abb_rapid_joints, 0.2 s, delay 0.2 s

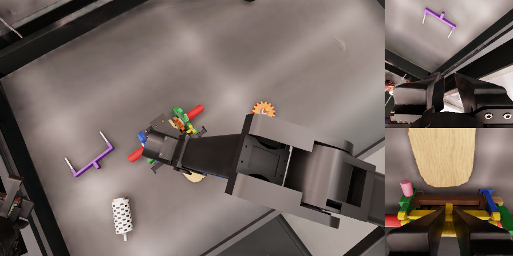R joints 36 165 97 -9 9 34, 395 13 58, 27 0 -96, -3 100 -1, 10. L joints 7 112 65 -14 0 -24, 441 310 310, 46 6 -88, -49 85 -20, 23. Camera 298 22 767, 16 -11 -98, -58 -81 -1
T_ROB_R: MoveAbsJ [36.3,164.6,97.3,-8.9,9.4,34.4], vmax, fine, tool0;
T_ROB_R: g_MoveTo 9.8;
T_ROB_L: MoveAbsJ [7.2,111.6,65.3,-14.0,-0.1,-24.3], vmax, fine, tool0;
T_ROB_L: g_MoveTo 22.7;

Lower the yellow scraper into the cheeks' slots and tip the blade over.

T_ROB_R: MoveAbsJ [32.6,172.8,120.7,-37.3,-0.6,31.8], vmax, fine, tool0;
T_ROB_R: g_MoveTo 0.0;
